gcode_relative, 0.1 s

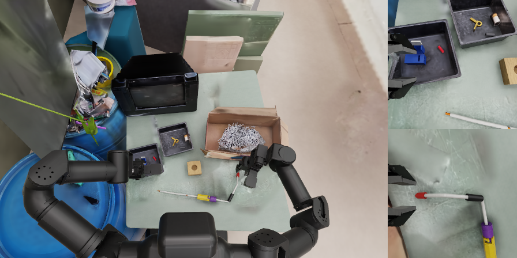R 369 -269 71, -10 19 -98, 30 94 15, 37. L 362 227 103, 28 -9 -96, -96 -7 -27, 41. Camera 76 -7 1314, 38 -1 -92, 2 -100 2

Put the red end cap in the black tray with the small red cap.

T1 G91 G1 X0.0 Y0.0 Z0.0 A0.0 B0.0 C0.0 S38.3
T2 G91 G1 X-5.0 Y-13.4 Z-2.2 A-1.9 B0.7 C-0.8 S42.2
